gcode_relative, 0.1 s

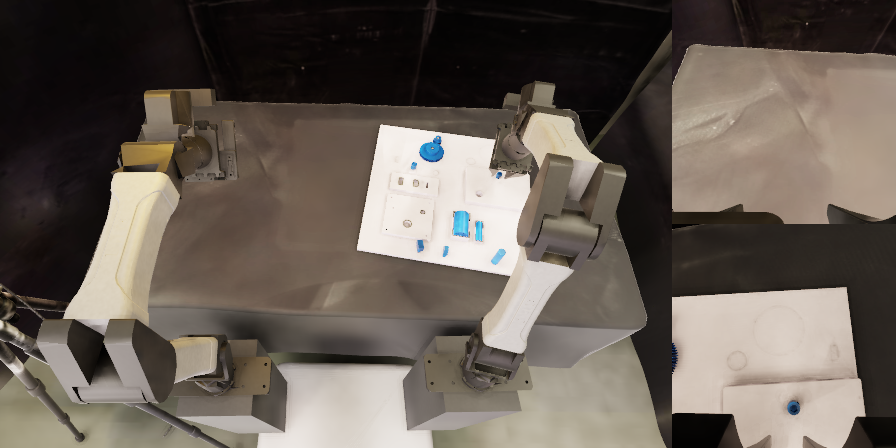R 424 -365 63, 44 -13 -89, -28 -96 0, 27. L 333 248 212, 72 0 -69, 0 -100 0, 73. Camera -145 14 821, 51 0 -86, -1 -100 -1

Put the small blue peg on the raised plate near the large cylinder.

T1 G91 G1 X0.0 Y0.1 Z-4.4 A0.0 B0.0 C0.0 S28.0
